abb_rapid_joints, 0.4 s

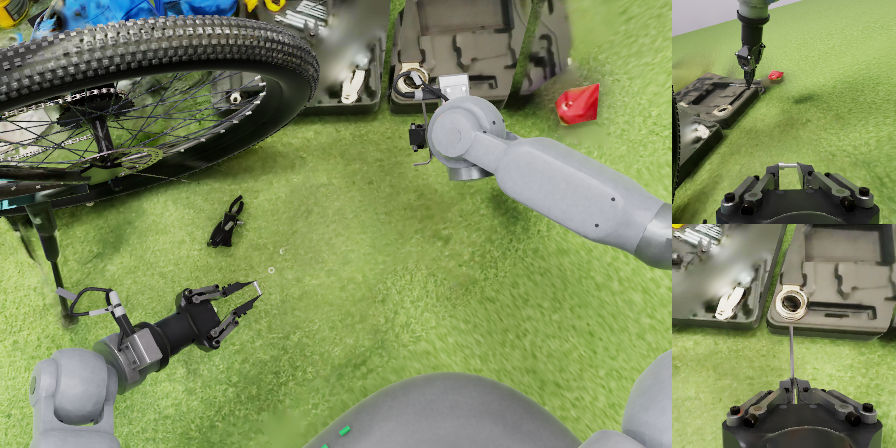R joints -46 46 0 83 98 -33 55, 486 -412 142, 34 -19 -92, -49 -87 -1, 4. L joints 36 -63 13 -68 -1 -16 58, 432 -38 202, 1 -87 -50, -97 12 -22, 19. Camera 159 18 1390, 23 -17 -96, -60 -80 0
T_ROB_R: MoveAbsJ [-46.3,45.7,0.2,83.1,98.0,-32.5,55.3], vmax, fine, tool0;
T_ROB_R: g_MoveTo 3.9;
T_ROB_L: MoveAbsJ [36.2,-63.2,13.4,-67.6,-1.1,-15.9,57.8], vmax, fine, tool0;
T_ROB_L: g_MoveTo 19.5;

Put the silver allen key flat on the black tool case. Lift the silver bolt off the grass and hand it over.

T_ROB_R: MoveAbsJ [-33.9,44.8,-6.5,61.9,93.2,-33.1,40.2], vmax, fine, tool0;
T_ROB_R: g_MoveTo 0.0;
T_ROB_L: MoveAbsJ [36.1,-63.3,13.6,-67.6,-0.9,-15.9,57.8], vmax, fine, tool0;
T_ROB_L: g_MoveTo 9.1;
